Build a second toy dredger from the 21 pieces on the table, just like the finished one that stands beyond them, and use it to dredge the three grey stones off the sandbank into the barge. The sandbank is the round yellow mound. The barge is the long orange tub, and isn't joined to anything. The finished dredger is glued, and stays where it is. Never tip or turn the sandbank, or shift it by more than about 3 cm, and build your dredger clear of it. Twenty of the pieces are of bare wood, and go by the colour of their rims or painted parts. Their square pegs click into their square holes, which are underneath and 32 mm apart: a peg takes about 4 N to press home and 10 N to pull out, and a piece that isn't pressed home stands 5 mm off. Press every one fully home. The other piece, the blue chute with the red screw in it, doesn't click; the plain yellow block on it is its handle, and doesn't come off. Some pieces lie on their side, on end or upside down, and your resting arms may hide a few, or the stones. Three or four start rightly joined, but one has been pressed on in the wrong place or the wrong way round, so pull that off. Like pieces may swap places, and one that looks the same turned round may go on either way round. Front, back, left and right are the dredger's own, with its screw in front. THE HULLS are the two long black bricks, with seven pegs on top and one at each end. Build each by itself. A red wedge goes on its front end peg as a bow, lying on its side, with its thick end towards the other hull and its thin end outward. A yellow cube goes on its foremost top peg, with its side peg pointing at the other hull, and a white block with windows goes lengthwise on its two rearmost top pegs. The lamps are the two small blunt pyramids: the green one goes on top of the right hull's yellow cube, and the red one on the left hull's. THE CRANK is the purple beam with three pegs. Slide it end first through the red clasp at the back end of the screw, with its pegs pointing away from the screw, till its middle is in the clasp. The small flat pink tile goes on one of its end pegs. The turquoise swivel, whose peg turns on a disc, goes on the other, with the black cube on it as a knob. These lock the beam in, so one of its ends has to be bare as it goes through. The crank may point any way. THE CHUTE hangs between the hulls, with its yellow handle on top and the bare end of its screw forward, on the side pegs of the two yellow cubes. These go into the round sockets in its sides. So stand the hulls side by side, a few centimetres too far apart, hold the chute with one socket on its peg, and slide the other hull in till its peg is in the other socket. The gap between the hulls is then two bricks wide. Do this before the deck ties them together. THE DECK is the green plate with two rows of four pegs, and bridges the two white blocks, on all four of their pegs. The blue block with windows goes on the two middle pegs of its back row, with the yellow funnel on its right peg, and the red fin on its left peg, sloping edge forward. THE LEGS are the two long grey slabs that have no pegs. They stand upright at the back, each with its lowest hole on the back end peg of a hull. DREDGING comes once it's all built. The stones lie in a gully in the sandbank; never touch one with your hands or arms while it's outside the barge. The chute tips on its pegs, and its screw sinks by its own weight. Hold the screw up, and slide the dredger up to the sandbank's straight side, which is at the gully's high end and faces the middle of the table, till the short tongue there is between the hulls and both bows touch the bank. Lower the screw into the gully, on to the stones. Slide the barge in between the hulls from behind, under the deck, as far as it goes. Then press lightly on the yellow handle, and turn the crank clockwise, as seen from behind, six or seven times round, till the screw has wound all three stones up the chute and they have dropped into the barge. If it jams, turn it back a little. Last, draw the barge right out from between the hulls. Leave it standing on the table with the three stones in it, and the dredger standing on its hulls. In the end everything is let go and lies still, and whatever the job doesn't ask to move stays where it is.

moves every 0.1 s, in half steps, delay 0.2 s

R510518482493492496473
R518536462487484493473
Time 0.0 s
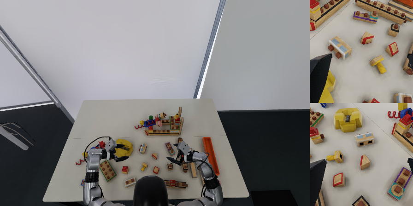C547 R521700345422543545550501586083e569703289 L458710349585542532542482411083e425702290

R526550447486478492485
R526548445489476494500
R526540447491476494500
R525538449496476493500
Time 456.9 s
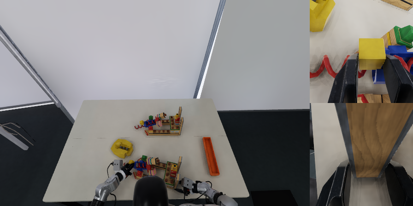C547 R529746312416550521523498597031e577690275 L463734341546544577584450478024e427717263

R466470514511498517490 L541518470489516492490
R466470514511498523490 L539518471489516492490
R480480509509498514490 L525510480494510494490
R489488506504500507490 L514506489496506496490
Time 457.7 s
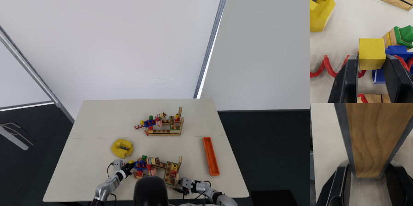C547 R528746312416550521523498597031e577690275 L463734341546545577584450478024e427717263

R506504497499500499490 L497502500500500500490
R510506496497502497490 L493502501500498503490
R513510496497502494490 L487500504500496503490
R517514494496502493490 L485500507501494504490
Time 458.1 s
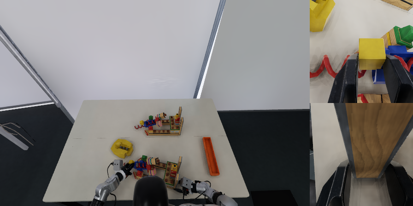C547 R528746312416550521523498597031e577690275 L463734341546545577584450478024e427717263

R518514493494502492490 L485500507501494504490
R517512494494502492490 L485500507501494504490
R516512496496502493490 L486500506503494503490
R514512494496502493490 L486500506503494503490
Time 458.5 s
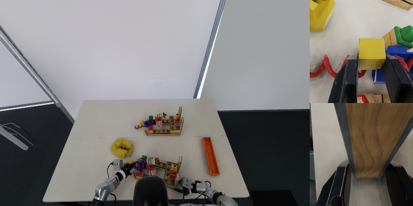C547 R528746312416550521523498597031e577690275 L463734341546545577584451478024e427717263

R514512494496502493490 L486500506503494503490
R514512494496502493490 L489500506
R513510496497502494490 L489500506
R513510496497502494490 L489500506
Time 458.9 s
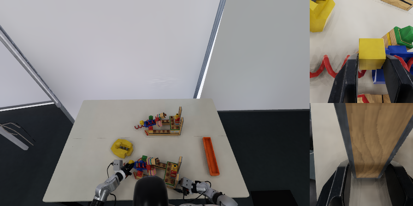C547 R528746312416551521523498597031e577690275 L463734341546544577584450478024e427717263

R511510497496502496490 L490500504
R511510497496502496490 L490500504
R513510496496502496490 L490500504
R513510496497502494490 L492500506
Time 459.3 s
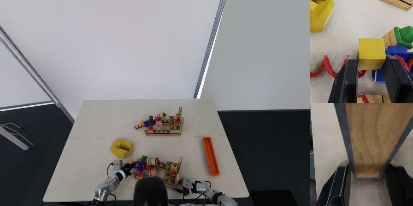C547 R528746312416551521523498597031e577690275 L463734341547544577584450478024e427717263

R513510496497502494490 L492500506
R511508497497502494490 L490500504
R511508497497500494490 L493500504
R511508497496500496490 L493500504
R513510496496502496490 L490500504
R504498499499500499490 L500496500500500508490
R496486504501500501490 L510492496503502514490
R496488501 L514486494504502527490
R499492501 L517482494507502535490
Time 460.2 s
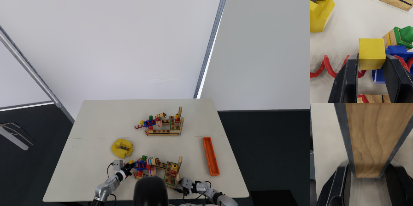C547 R528746312416551521523498597031e577690275 L463734341545544577585452478024e427717263

R499494507 L520480503509504542490
R499494510501502501490 L520482508509504542490
R494494514501504501490 L519484515509506542490
R492492517503506503490 L516486518509506540490
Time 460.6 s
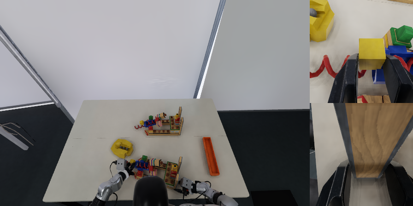C547 R528746312417552521524498597031e577689275 L465730341536549579593472475024e426716267

R487492521503508503490 L512492525507508532490
R485492524503510503490 L507496532506510525490
R480492528503512503490 L500500540503512514490
R478492531501512504490 L496502544500512508490
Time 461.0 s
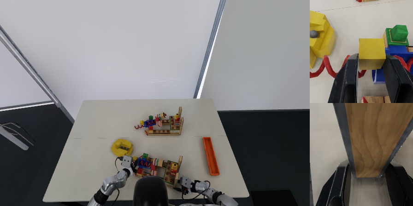C547 R527746313418552524527498596031e577689275 L469728345529551581595492470024e426715276

R475492531501512504490 L490502547499512504490
R473492533501512504490 L489502548499512504490
R472492531503512503490 L486502545499512504490
R469492531503512503490 L483502543499510504490
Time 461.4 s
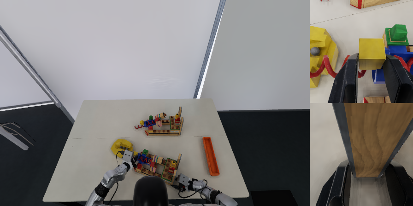C547 R524746317420552529533499594031e576690276 L468727353533552579593496463024e427712282

R476492521503508503490 L487502527500506503490
R478492520501506504490 L486502523500504503490
R476490519501504504490 L485500521500504506490
R473490519503504506490 L482500521500504506490
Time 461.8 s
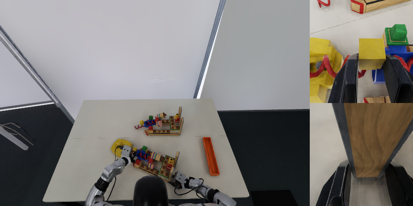C547 R521746321422553533538498592031e576692278 L467728359538552577591495458024e427710286

R476490516503502506490 L480500517
R477490514 L480500514
R475490514503502503490 L479500513
R480490511 L482500510
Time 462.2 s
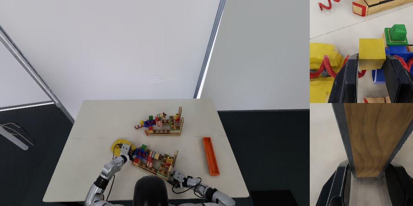C547 R519746323422552535540499592031e575694278 L465728362540551576590495456024e426708287

R480494511 L482500507
R479498510 L482500507
R482498510 L484500504
R489496506 L490500501
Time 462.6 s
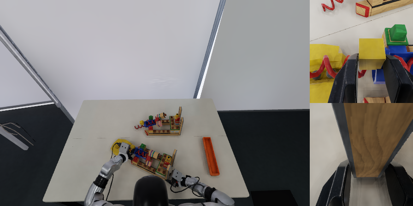C547 R517746324423553535541498591031e575695279 L463728363540551576590495456024e426708287

R492496506 L493500501
R492496506 L493502501
R492496506 L493500501
R490496504 L493500501
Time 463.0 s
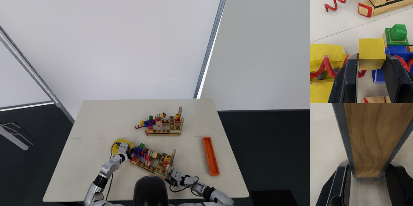C547 R516746325422552536541498591031e575696280 L462727363539551576590496457024e426707287

R493496504 L494500500
R494496503
R497496503
R497496503
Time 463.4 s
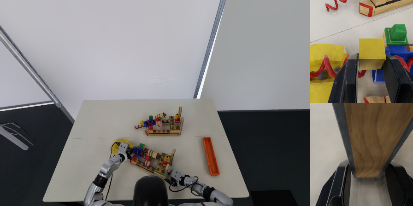C547 R515746325422552536541499591031e575696280 L462727363539552576590497456024e426707287

R497496503
R497496503
R497496503
R499496501
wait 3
R496498504 L496502501
R490498507 L492502506
R483498511 L485500510
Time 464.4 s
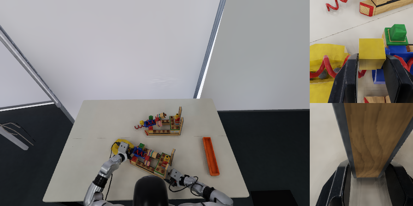C547 R515746325422551536541499591031e574696280 L461727363538552576590497457024e426707287

R479498513 L479502513
R476498513 L476500513
R476498513 L476500513
R483498509 L485500510
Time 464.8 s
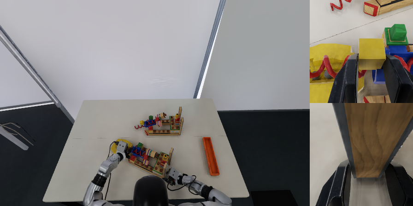C547 R512746326422551536541498591031e574698281 L458727365538552576590497457024e425706288

R487498507 L487500510
R485498507 L486500509
R482498507 L483500509
R485498507 L485500507
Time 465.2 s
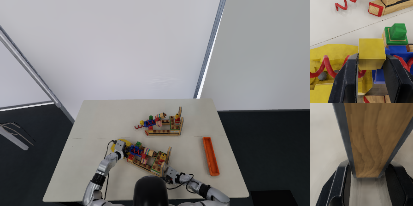C547 R509746328422551536541498591031e573700283 L455727366538552576590497457024e425705288

R485498507 L486500509
R486498506 L487500507
R487498504 L489500506
R492498503 L493500504
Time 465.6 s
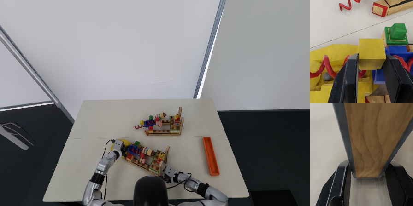C547 R507746329422552536541498591031e572701284 L453727368539552576590496457024e425704288

R493498501 L496500504
R494498500 L497500503
R494498500
R494498500
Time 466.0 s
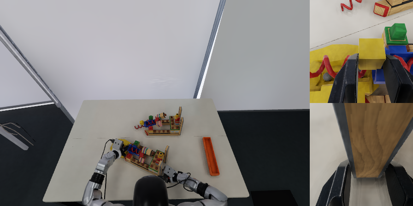C547 R506746330422552536541498591031e571701285 L452727368539552576590496457024e425704289

R496498501
R494498500
R494498500
R496498501
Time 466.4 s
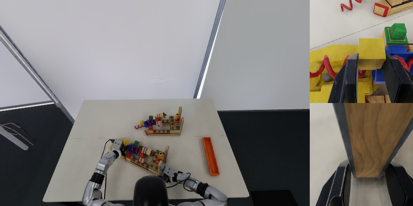C547 R506746330422552536541498591031e571701285 L452727368539552576590496456024e425704289

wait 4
R499500499 L496504501494502492490
R500500500 L492508503491502483490
L489512506486502472490
L487516504484500465490
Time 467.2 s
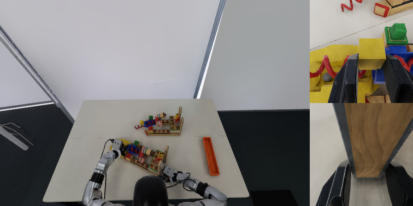C547 R506746330422551536541498591031e571702285 L452728369540552575590494456024e425704289

L487518504483500463490
L489518503484500465490
L492516503487500470490
L494512503491500475490
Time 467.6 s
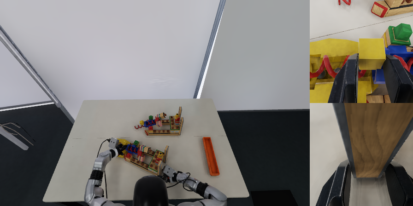C547 R506746330422551536541498591031e571702285 L449731370550550571587474457024e426703291

L496508501493500482490
L497510500494500486490
R501502499499500499520 L499508499494500492490
R501502499499500499520 L501506499497500494490
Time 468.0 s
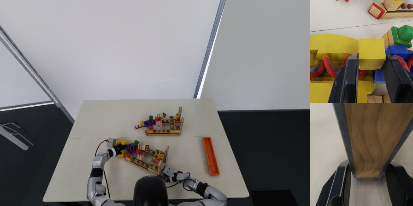C547 R506746330422551536541498591031e571702285 L448732370556547568582460459024e428703294

R499500499500500500514 L501506496
L501506496
L501506496
R496498499 L501506496
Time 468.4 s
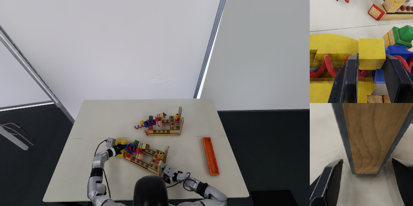C547 R506747330423552536541498591050e571702285 L448732371557546568581458460024e428703295

L501506496
R517488491500500500527 L501512496494500497490
R535476481500500500527 L500516494493500496490
R554458483494492489515 L499518493491502494490
R556440488487486479500 L500522492491502494490
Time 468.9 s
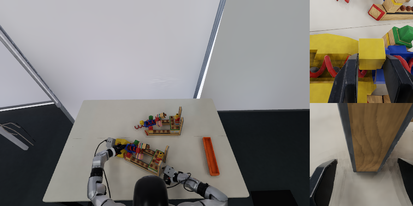C547 R507746329423552536541498591062e572701285 L448732371557546568581458460024e428703295

R574426497477484463500 L501520493493500496490
R589420501470486454500 L504514493
R609428506470502451500 L506512494
R622442505471520449500 L506512494
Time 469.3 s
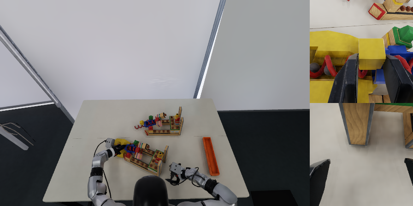C547 R520735328431568526533498594076e575684282 L447733371558545568580455461024e429703295

R639468505481548456500 L506514494
R644484505491564460500 L506512494
R643504500503578475500 L506514494
R636516499511582483500 L506512494
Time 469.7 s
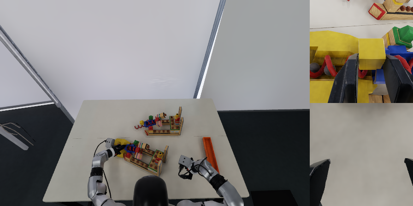C547 R541726328458588521545500589076e574671278 L447733371558545568580455461024e429703295

R634528495518582498500 L506512494
R631532495524580507500 L507512493
R630534493527578513500 L506512494
R629536489528576514500 L506514494
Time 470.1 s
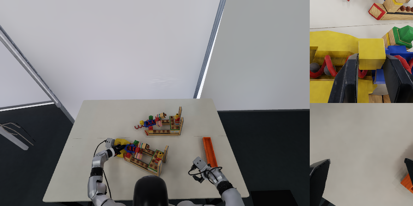C547 R564729326480589540579491560076e571663271 L447733371558545568580455461024e429703295

R617534489528568514500 L504514493
R607532488528562514500 L506512494
R585522494524550513500 L506512494
R571516497520544508500 L506514494
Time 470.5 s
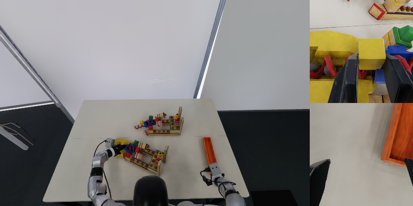C547 R581736325490580560597495522076e572665271 L447733371558545568580455461024e429703295

R549506495511528503500 L506512494
R535502493504516499500 L506512494
R528500491500508494500 L506514494
R523502491497506494500 L506512494
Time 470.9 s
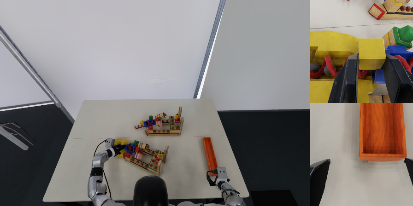C547 R589740325498572569600502501076e574669272 L447733371558545568580455461024e429703295

R521502490497504494500 L506512494
R521500490497504494500 L507512493
R517500491499504496500 L507512493
R510500496 L506514494
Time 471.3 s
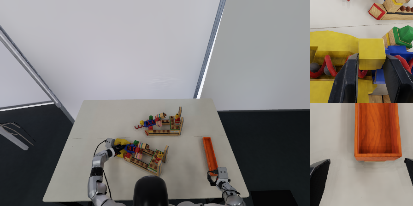C547 R590740325499572569600501500076e574670273 L447733371558545568580455461024e429703295

R507498499 L504514493494500500490
R504498499 L504514493
L506514494
L503514494494502500490
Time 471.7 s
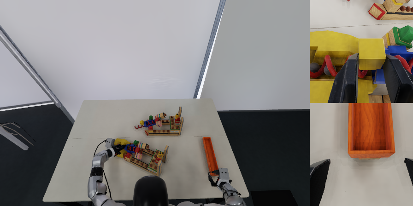C547 R591740324501572569600500499076e574670272 L447733371558545568580455461024e429703295

L503514494494502500490
L506514494
L507512493
L507512493
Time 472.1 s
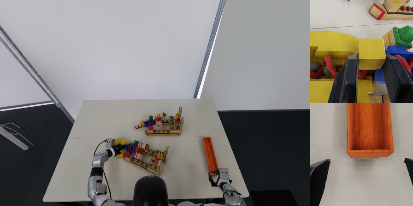C547 R592740324501572569600500499076e574670272 L447733371558545568580455461024e429703295

R503510511 L507512493
R504520524 L504514493493500499490
R506528534 L504514493
R503526540 L504514493
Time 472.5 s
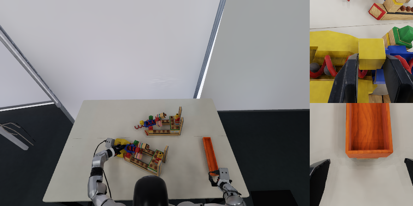C547 R592741324501573569600499499076e575671273 L447733371558545568580455460024e429703295

R505522535 L504514493
R503518531 L504514493
R499514527 L504514493
R499510524 L504514493
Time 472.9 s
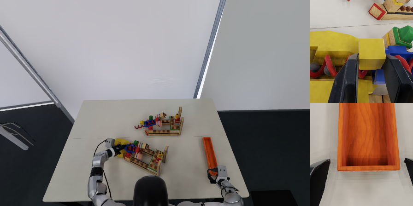C547 R593746329501573568600500499076e576676276 L447733371558545568580455460024e429703295

R497504517 L504514493
R496500513 L504514493
R494496511501498501463 L504514493
R493498510501498501463 L504514493
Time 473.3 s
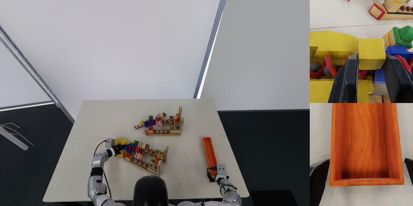C547 R593748331502573568600499498076e576679277 L447733371558545568580455461024e429703295

R493498510501498501477 L503512494
R493498510503498500488 L503512494
R494498509503498500488 L503512494
R494498506501498501488 L506510494
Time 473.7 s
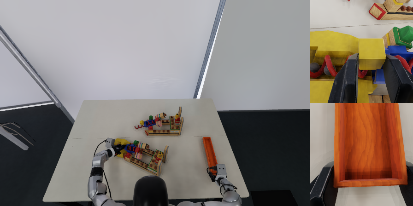C547 R593748332502573568600499498052e576679278 L447733371558545568580455461024e429703295

R494476506500496500490 L506510494
R496454504499494499490 L506510494
R489440509493470496490 L503512494
R480440514489450492490 L503512494
